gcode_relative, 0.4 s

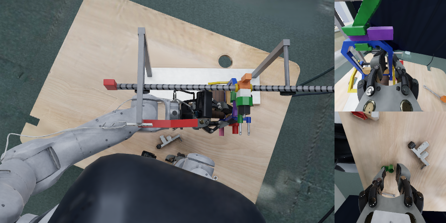R 189 -6 26, -1 26 -97, 100 6 0, 28. L 378 -113 199, 35 -94 0, -94 -35 -1, 15. Camera 193 9 1092, 15 6 -99, 37 -93 0

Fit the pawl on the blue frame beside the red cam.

T1 G91 G1 X-0.1 Y0.6 Z0.5 A-0.3 B-0.1 C0.0 S0.0
T2 G91 G1 X0.0 Y0.0 Z0.0 A0.0 B0.0 C0.0 S0.0
